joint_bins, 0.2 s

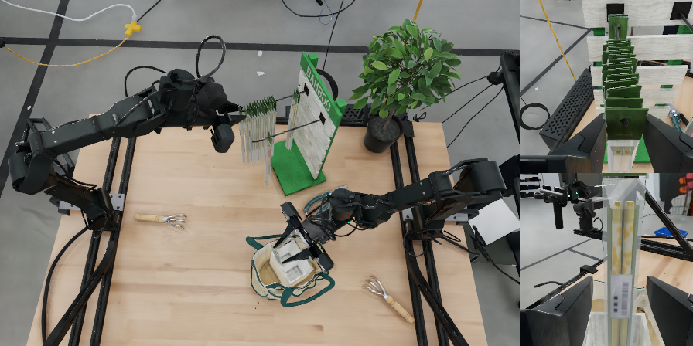R joints 5 89 34 47 -29 -5, -118 -47 189, -56 82 -13, 83 56 0, 36. L joints 27 82 78 -24 3 2, 189 61 323, 35 -82 -45, -92 -39 0, 23. Camera -292 1 1032, 42 1 -91, 3 -100 0

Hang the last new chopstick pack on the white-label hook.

127 128 128 127 126 126 116 128 128 128 128 128 128 41
